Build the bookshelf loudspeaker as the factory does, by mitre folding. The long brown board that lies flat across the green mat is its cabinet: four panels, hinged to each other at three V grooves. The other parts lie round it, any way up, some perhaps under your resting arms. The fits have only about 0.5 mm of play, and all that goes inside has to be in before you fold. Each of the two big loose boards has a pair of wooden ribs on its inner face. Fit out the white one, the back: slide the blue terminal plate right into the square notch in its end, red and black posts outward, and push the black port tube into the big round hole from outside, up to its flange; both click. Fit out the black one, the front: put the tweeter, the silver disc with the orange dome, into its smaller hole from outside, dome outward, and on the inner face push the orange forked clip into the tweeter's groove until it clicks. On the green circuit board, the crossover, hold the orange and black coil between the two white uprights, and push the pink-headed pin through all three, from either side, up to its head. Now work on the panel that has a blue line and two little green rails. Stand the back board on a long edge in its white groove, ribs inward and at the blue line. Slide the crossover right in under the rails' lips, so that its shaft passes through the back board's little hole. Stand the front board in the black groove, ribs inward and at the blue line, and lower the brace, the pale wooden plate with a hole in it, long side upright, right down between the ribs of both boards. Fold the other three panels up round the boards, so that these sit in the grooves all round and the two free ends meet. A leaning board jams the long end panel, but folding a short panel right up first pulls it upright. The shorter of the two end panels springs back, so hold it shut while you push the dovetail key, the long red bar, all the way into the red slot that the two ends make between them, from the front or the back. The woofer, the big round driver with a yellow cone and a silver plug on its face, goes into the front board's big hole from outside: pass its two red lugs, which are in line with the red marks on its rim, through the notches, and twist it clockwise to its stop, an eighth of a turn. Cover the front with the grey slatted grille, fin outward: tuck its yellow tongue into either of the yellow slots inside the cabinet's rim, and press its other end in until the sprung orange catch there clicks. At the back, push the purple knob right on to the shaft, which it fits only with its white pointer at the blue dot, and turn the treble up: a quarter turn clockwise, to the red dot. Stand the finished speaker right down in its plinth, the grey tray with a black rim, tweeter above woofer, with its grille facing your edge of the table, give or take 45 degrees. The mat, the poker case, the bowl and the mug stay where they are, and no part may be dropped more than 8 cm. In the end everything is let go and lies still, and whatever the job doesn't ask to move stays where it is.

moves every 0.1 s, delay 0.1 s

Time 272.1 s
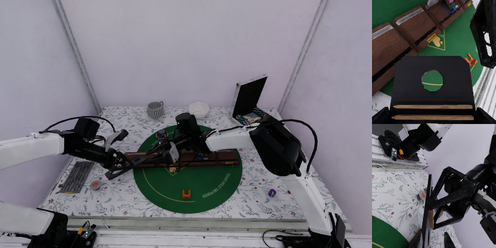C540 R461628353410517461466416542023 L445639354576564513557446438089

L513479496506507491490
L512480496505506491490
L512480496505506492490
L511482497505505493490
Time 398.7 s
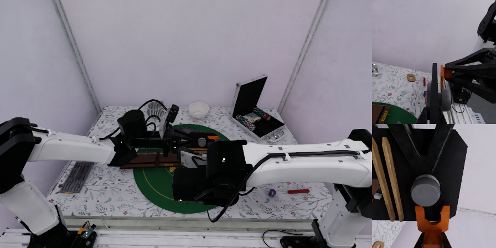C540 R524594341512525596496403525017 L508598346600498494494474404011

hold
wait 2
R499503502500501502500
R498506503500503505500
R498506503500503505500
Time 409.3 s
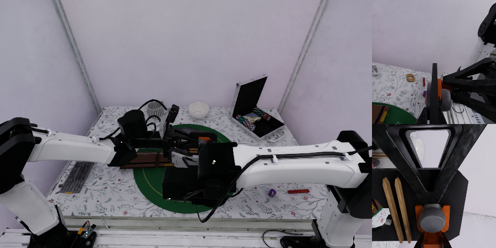C540 R517596342509524597499403524017 L508598345600498494493474404011

R490502498500499502500 L502499498
R492502498 L502499499
R492502498500499504500 L502500499
R492502498500499504500 L502500499
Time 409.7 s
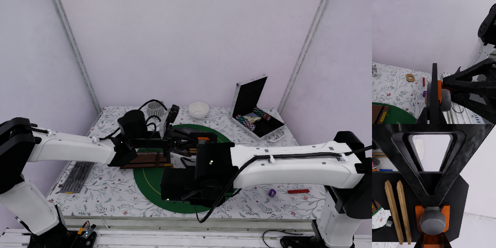C540 R516596342510524597497403524017 L508598345600498494493474404011

R492502498500499504500 L502500499
R494501499500499504500 L501499500
R495501499500499503500 L500500501
R497501500499500502500 L500499502
R499500501 L499499503500499500490
L499499503
L499500502
L499499502
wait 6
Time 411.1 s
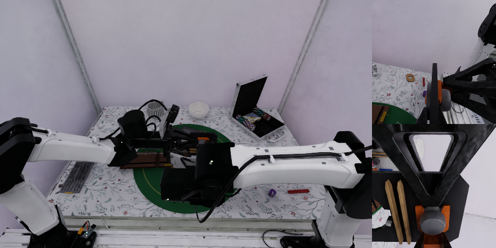C540 R516596342510524597496403524017 L508598345600498494493474404011

R500499500
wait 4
R500499500500500503514
R500500500500500502512
R500499500500500502509
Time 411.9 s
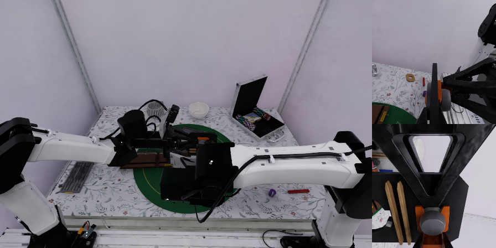C540 R515596342509524597501403524029 L508598345600498494493474404011

R505499500
R506499500499500496500
R507500500499500496500
R506500500499500496500
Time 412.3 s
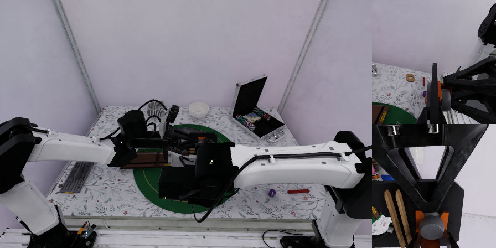C540 R515596342508524597502403524029 L508598345600498494493474404011

R505500500499500496500
R504501500500500496500
R503502500500500497500
R502502500
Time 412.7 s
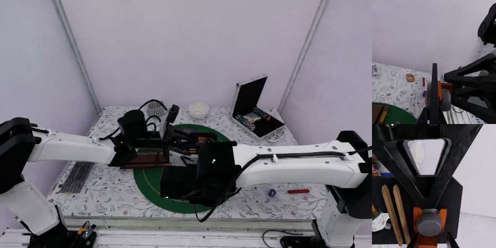C540 R516595342508524597500403524029 L508598345600498494493474404011

hold
hold
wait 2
L505501504493498502490
L509504507486495505490
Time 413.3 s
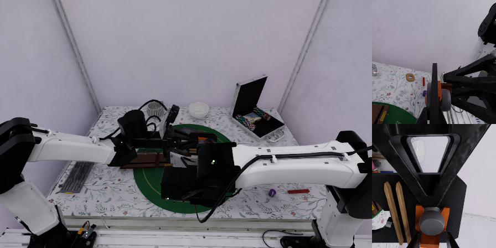C540 R516596342509524597499403524029 L508598345600499494493473404011

L514506511480492507490
L516507515476490508490
L517510517473489508490
L517515519472488509490
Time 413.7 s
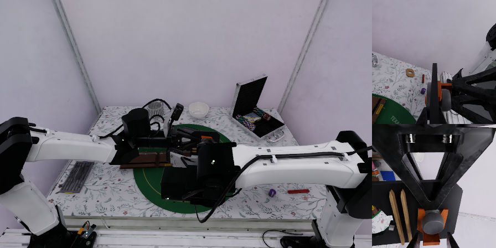C540 R516596342509524597499403524029 L511598347600504499501458409011

L518520521471487510490
L519525521471486511490
R502502491 L519527521471486511490
R505503482499501501500 L518527521471485510490
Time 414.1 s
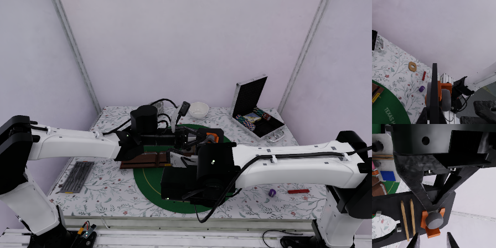C540 R516596342509524597499403524029 L516601352599513508515438423011

R514514478499503508500 L518527521472485510490
R520525478498505515500 L517528520472484509490
R526536483497508520500 L517528520473483509490
R532539485496510524500 L517529519474483509490
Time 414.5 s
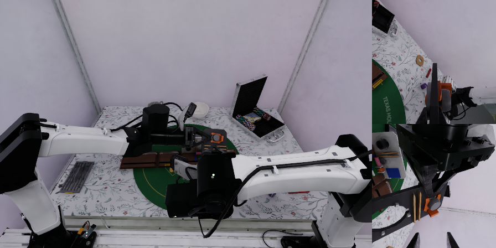C540 R521602336510525596505403525029 L521607356596524516529424442011

R523525488496509523500 L513524515480486507490
R521524487497509525500 L512524515481486507490
R521528487497510526500 L512525515480485507490
R518527489498508521500 L512521514484488505490
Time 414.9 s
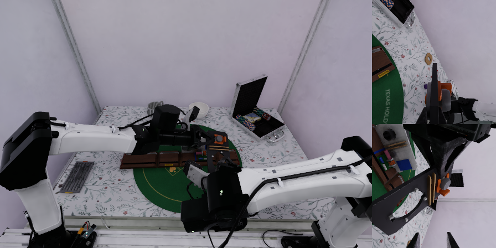C540 R529608333512528595522406525029 L523611359592533522540418458011

R519530487498509522500 L514524514483486505490
R519530487498511525500 L513528515482485506490
R517526488498509521500 L512524513485487505490
R517529497498511522500 L513526514484485506490
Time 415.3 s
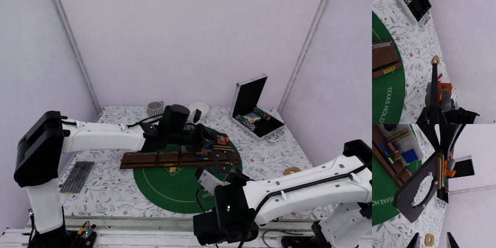C540 R537617330514531594540412523029 L528617363586542527549416477011

R517532506499512523500 L513529515483483507490
R514528507499510519500 L512524513486485505490
R508523516499508514500 L513529514486484506490
R500517522499505510500 L510533513485483507490
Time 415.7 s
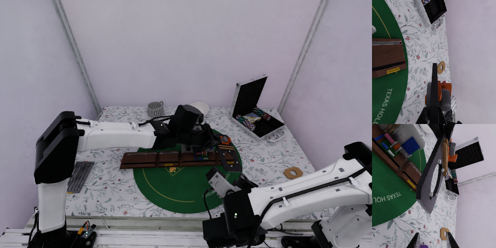C540 R542624331516534593554418520029 L531622366580550532555417494011

R498513521499503507500 L510528513488484505490
R497510519500501503500 L509528512489485505490
R495508515 L506528510490486505490
R496507515 L508524511491487504490
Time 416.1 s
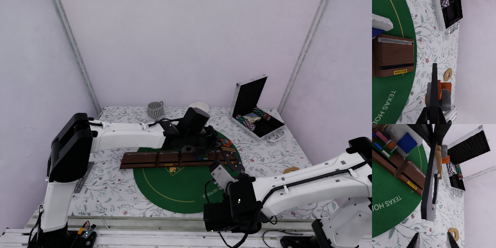C540 R543628336518537591560422519029 L534628369573558536559420509011

R497505514 L506522509492488504490
R496503513 L503518506494491503490
R496502512 L501515504496494502490
R498502512503500501500 L501511503498496502490
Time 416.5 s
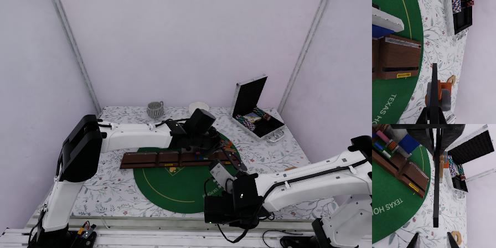C540 R543630339517537591560422520029 L535631370569561538560422518011

R498502513503500501500 L502510503499497501490
R498501513503500501500 L502509503499497501490
R498500511503500500500 L503509503499497501490
R497499508503500500500 L503508503
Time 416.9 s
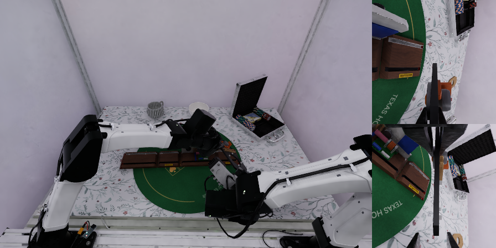C540 R544631342517538591560423521029 L535631371569562538560422519011

R497498506503500500500 L502505502
R498498505503500500500 L501502500
R499498505503500500500
R499498504503501500500 L500498500
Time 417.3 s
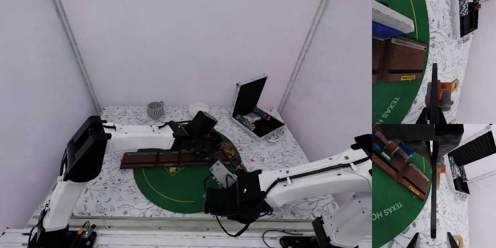C540 R544631342517538591560423521029 L535634371567563539560423521011

R500498504503501500500 L500498500
R499499503
R499500502
hold
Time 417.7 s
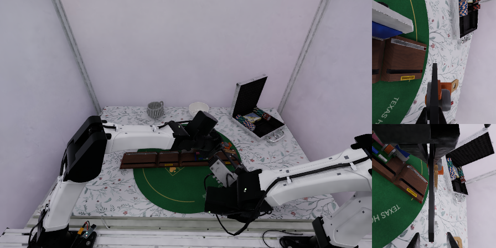C540 R544630343517535592560422519029 L535634371567563539560423521011

hold
R499502500
R499502499
R499502499
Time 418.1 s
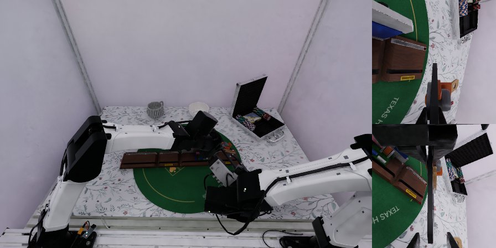C540 R544630343517535592560422518029 L535634371567563539560423521011

hold
hold
hold
hold
R500502504500500501494
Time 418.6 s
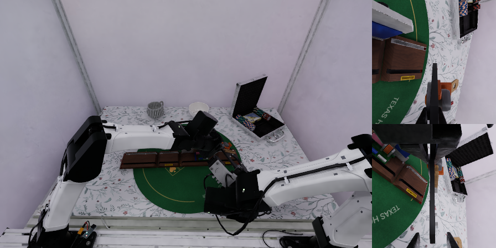C540 R544631343518535592560422518029 L535634371567563539560423521011

R501503508500500501494
R501504509
R503505509
R503505508
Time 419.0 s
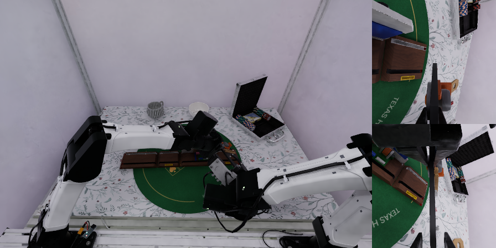C540 R544631346518535592561423517023 L535634371567563539560423521011

R503504508
R503503509
R503502509
R502500506
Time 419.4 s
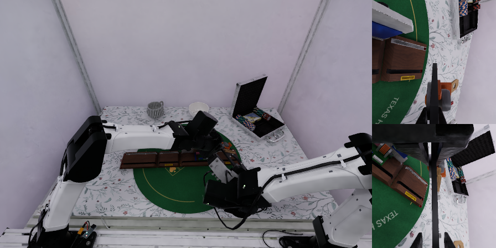C540 R544633348519535592560422517023 L535634371567563539560423521011

R501499503
hold
hold
R502499500
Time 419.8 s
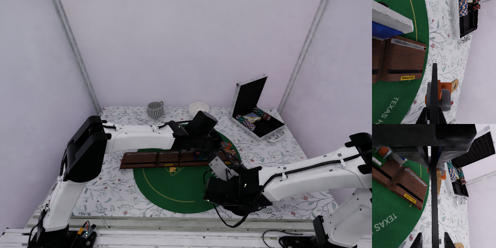C540 R544633349518534592560422517023 L535634371567563539560423521011

R503499500
R503499500
hold
hold
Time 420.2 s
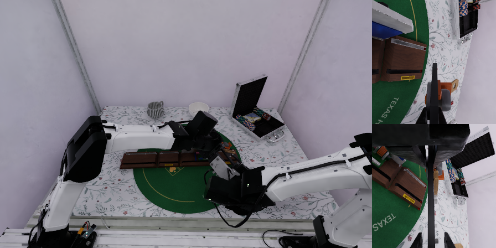C540 R545632349517534592560422517023 L535634371567563539560423521011

R499503499
R500503499
R500503499
R500503499
R500503499
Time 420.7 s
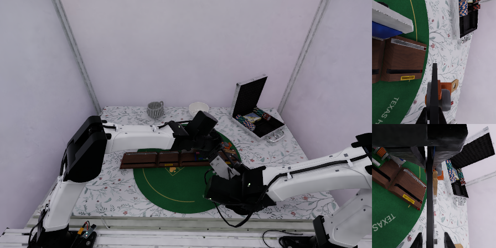C540 R545632349517534592560422518023 L535634371567563539560423521011

R500502499
hold
hold
R500501500500500500478
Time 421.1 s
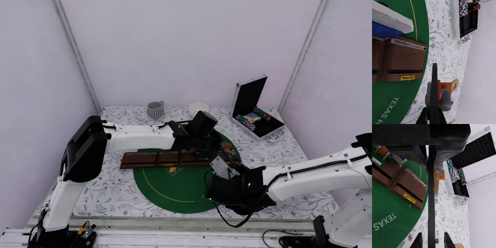C540 R544633349517535592560422518023 L535634371567563539560423521011

R500501500500500500478
R500501500500500500489
R500501500500500500495
R500501500500500500495
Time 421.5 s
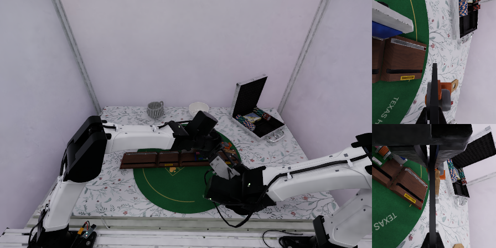C540 R544633349517535592560422519006 L535634371567563539560423521011

R500500500500500500495
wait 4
L500500500500500500526
L500500500500500500526
L500500500500500500523
R499498501
R499497501
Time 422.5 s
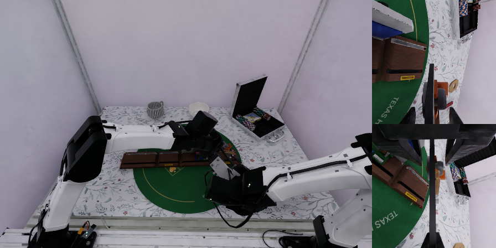C540 R545634349517536592560422520006 L535634371567563539560423521036

R499497501
R499497501
R499497501
R499497501
R499497501
R499497501
R499497501
R499497501
R499497501
R499497501
R499497501
R499497501
R499497501
R499498501
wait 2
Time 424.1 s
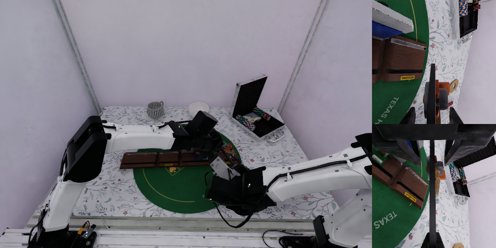C540 R545633349517536592560422519006 L535634371567563539560423521036

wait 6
R505495500493499497495 L493494496
R509490500485499495495 L487487492
R512486501478497494495 L476485491502500502500
R513487500472495494495 L469484492503500504500
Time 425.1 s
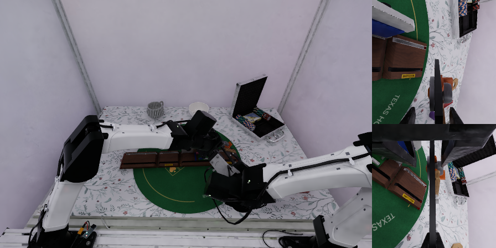C540 R545631350518538591560423521006 L533631370568562539560422521036

R512492497471493493495 L460492493504501509500
R510498494470491492495 L454501494505502514500
R507504492473490493495 L453511496504501517500
R506505491474489495495 L449515498504501519500
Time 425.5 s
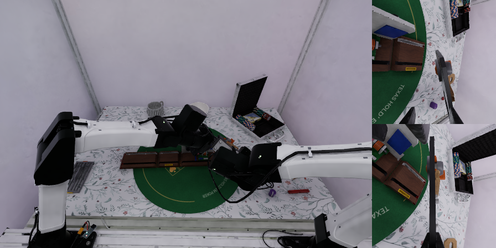C540 R547625353518554582558427536006 L524623367567562541561423516036

R506504491476490497495 L447516498504502520500
R503500491476489499495 L441518500505501522500
R500500491480490500495 L451517504504500519500
R499500491481489501495 L451517503504501520500
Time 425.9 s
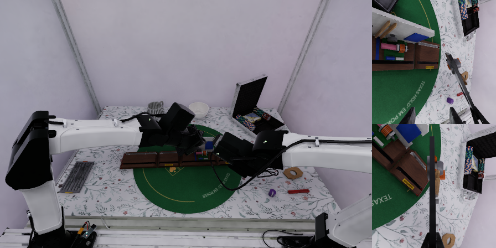C540 R549624355516568571554433552006 L510622364560568542571431509036

R499500490480489502495 L449518501503501520500
R498499491479488503495 L441521499502502523500
R497498491482489504495 L450519501501501520500
R495500491482488504495 L450516501501501519500
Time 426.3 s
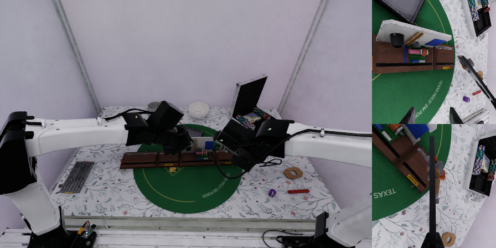C540 R550623356513577563552441562006 L499621363554572543579439504036

R494502490481487505495 L448518499501502520500
R493500492480486506495 L440522497500503523500
R492500491483488506495 L449519499500502520500
R489503490483486506495 L449517498499503520500
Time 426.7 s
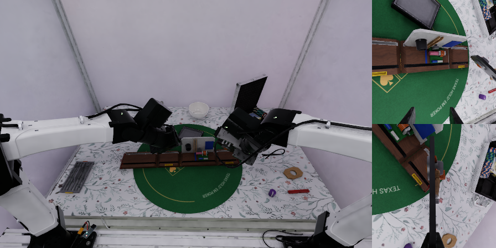C540 R550622358508582556550448569006 L489621363548576544585447500036

R487506490482485507495 L447519496498504521500
R487507492480484508495 L440522494497504523500
R488505492483486508495 L450520495497503519500
R485504491484485509495 L450519494496504519500
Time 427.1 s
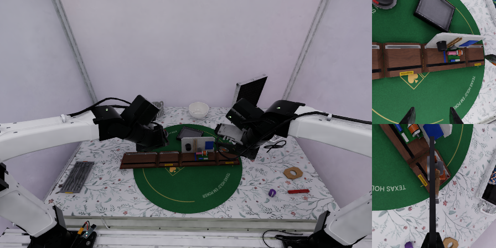C540 R550621360500589546547459578006 L475620362540580544590458495036

R483504490484484510495 L449519493495505519500
R482503493483483512495 L441521493494506521500
R484503493485486511495 L451520492494505518500
R482503492486485512495 L452519489493506518500
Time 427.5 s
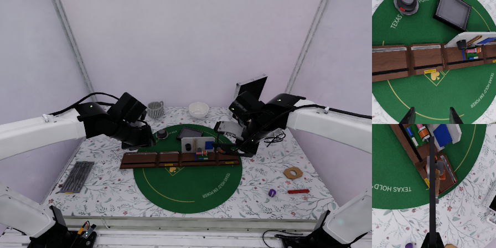C540 R549622361493592539543467584006 L464619362534583544594466492036

R479503491486483513495 L452519487492508518500
R478502493486482515495 L444520487490508519500
R480501493488485514495 L453519488491506516500
R478501492488484515495 L454518486490507516500
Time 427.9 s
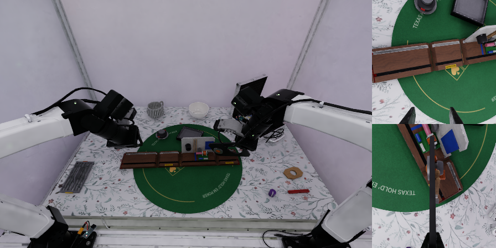C540 R547623364484594530537477590006 L450619362526587542597477488036

R476500493489483517495 L454519484489509516500
R474499496489482519495 L446519484488509517500
R476499495491485517495 L455518485488507515500
R472498497492483520495 L456517482487509514500
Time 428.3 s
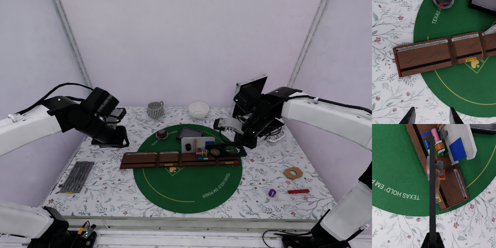C540 R546625365477595523532485594006 L440619361520590539597485483036

R467497499493481523495 L456517481486510513500
R468495501493482523495 L458516483487509512500
R464496505494481526495 L460514483487508511500
R460496506495479529495 L465513482487509510500
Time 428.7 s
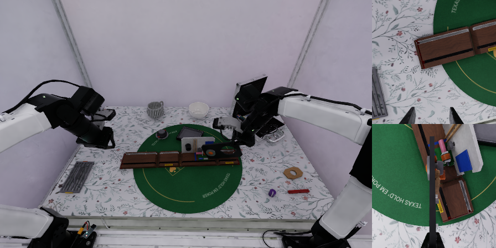C540 R543627368465593515524494597006 L427619359514593534597494478036

R456496508497478532495 L474513484487507508500
R454497509498477534495 L483512486489505506500
R454496508500478534495 L493510488491504504500
R455496507502479534495 L496509490492503502500
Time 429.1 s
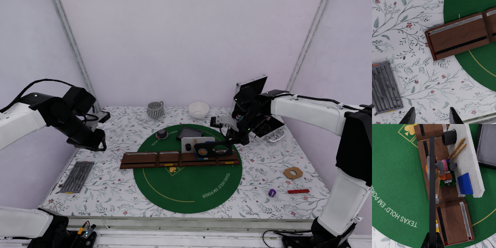C540 R536632374448585507513499599006 L421620357511595530596498473036

R462498503502483529495 L496509491492501502500
R469501499501485525495 L496509491492501502500
R477506492499488519495 L495509492493500502500
R482509488497489516495 L496507495494500502500
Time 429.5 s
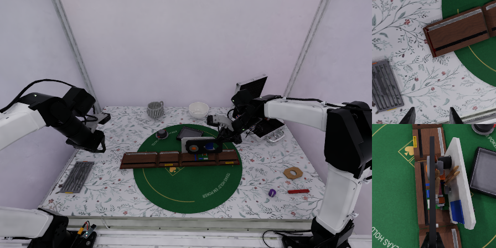C540 R530634379437578507506496600006 L421621356510596527596498471036

R485509486496491514495 L498506498496499501500
R486503485496491514495 L500504500
R487501486497492513495
R488503487497492512495
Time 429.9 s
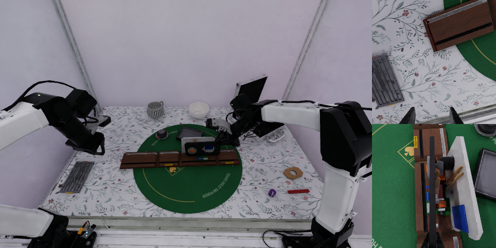C540 R529638379435575505504496600006 L420622355509597523596498472036

R489505488497493511495
R490507488497493511495
R490509488497493510495
R490509489497493509495
